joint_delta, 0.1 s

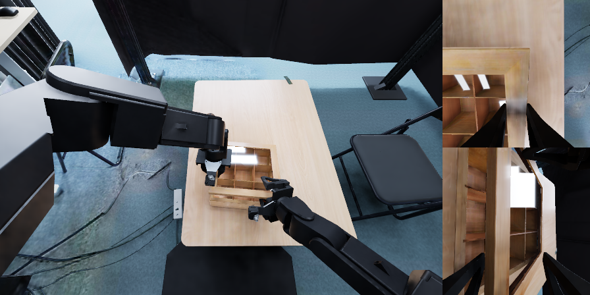R joints 6 27 42 -94 47 10 17, 418 -98 132, 72 39 -57, 63 -3 78, 69. L joints 61 -11 -113 72 -57 -52 42, 467 58 131, -25 2 -97, 8 100 0, 23. Torso joints 40. Base. Camera 219 27 735, 50 1 -87, 1 -100 -1

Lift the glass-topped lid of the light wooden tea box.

R498498500503499501500501 L501500500500500500500477 B500500500
